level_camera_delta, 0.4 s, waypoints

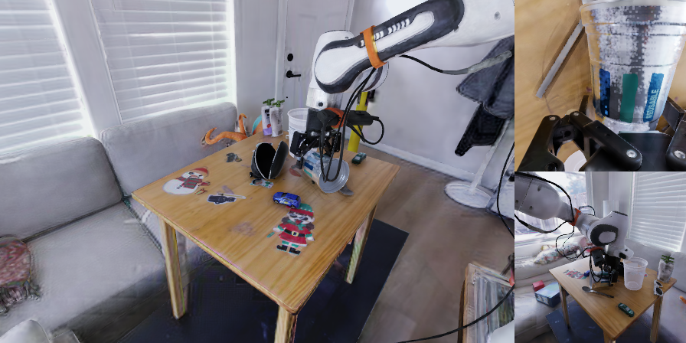R 163 385 670, -7 99 -14, -91 -12 -39, 88. Camera 410, 1 51 86, 100 -1 0

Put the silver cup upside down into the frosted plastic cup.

R501498499500500500500
